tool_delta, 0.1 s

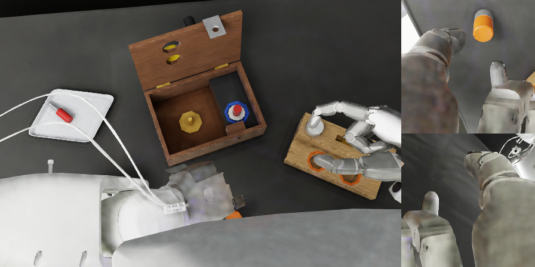R 172 654 172, -94 31 -11, 10 -5 -99, 42, tips -51 -72 198, -48 -121 197, -22 -77 97, -3 -81 91, 17 -86 82. L 17 768 81, -1 100 1, 77 0 64, 35, tips -45 79 196, -43 123 196, -17 81 98, 1 83 91, 21 85 83. Camera 899, 0 96 27, 100 0 0

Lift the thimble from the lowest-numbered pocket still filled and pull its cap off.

R500500500500500500502t500500500i500500500r500500500 L543460497500500495502t500500500i500500500m500500500
